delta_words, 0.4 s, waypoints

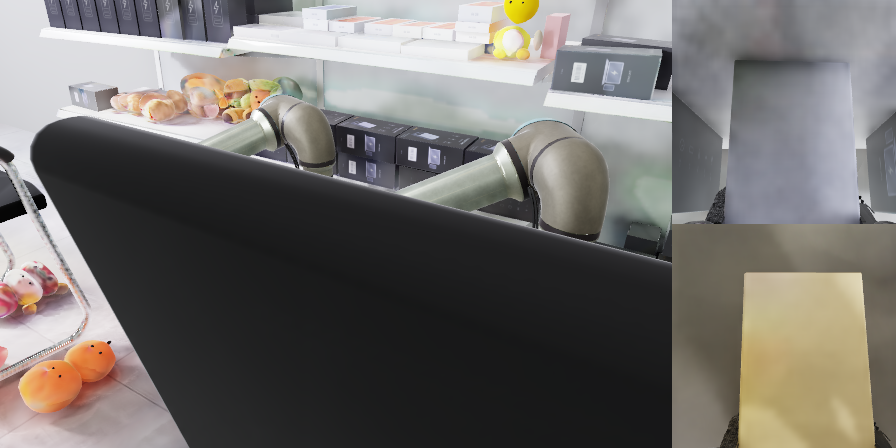R 523 943 844, 22 94 -26, -77 0 -63, 58. L 85 784 1612, 58 37 73, -79 0 62, 58. Camera 1012, 0 45 89, 100 0 0

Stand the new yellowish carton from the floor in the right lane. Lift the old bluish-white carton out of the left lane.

R left 1 up 44 close 1 L left 12 up 13 near 16 tipaway 0 open 1
